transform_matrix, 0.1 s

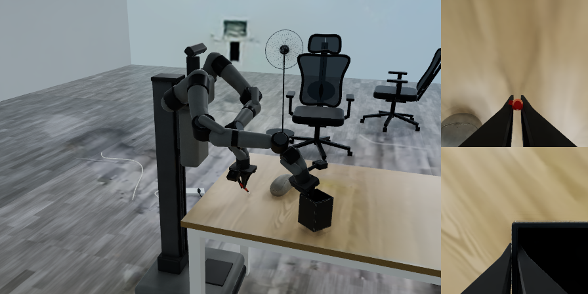R 607 -314 115, 30 33 -89, 74 -67 0, 4. L 320 -199 65, 2 7 -100, -98 21 0, 8. Base. Camera 708 -1769 830, -28 90 -34, 95 30 0
right matrix: 0.600 0.739 0.305 0.607 0.662 -0.673 0.329 -0.314 0.448 0.005 -0.894 0.115; gripper: 0.004
left matrix: -0.207 -0.978 0.017 0.320 -0.976 0.208 0.066 -0.199 -0.068 -0.003 -0.998 0.065; gripper: 0.008
base: 0.000 0.000 0.000

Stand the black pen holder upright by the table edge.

right matrix: 0.604 0.739 0.300 0.606 0.661 -0.674 0.329 -0.314 0.445 -0.001 -0.895 0.106; gripper: 0.000
left matrix: -0.208 -0.978 0.014 0.316 -0.976 0.208 0.066 -0.210 -0.067 0.000 -0.998 0.050; gripper: 0.003
